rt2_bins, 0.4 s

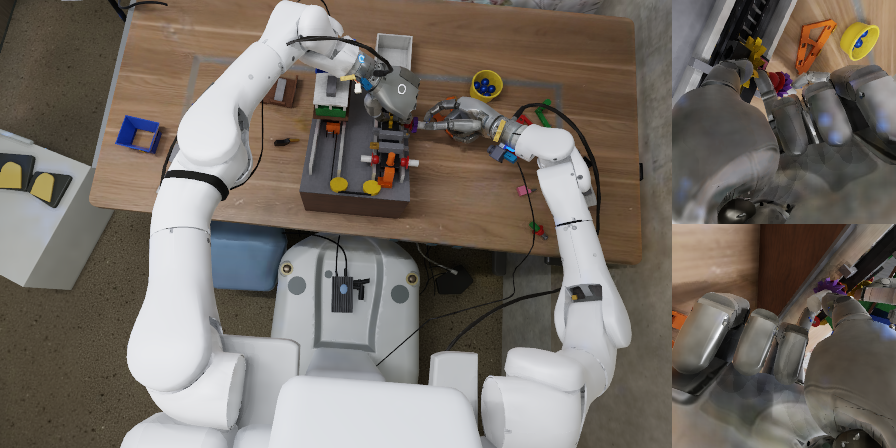R 552 -136 128, -26 87 -41, -78 6 62, 11, tips -56 -150 233, -55 -170 234, -29 -143 139, -8 -144 134, 11 -149 126. L 548 -50 142, 23 -3 -97, 5 -100 4, 4, tips -57 160 215, -58 173 218, -33 153 124, -12 156 120, 8 161 112. Camera 107 43 1037, 20 2 -98, 8 -100 0

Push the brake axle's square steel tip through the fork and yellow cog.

0 128 133 128 128 128 128 255 128 128 128 128 128 128 128 128 128 128 128 128 128 128 128 128 128 128 128 128 128 255 128 128 128 128 128 128 128 128 128 128 128 128 128 128 128
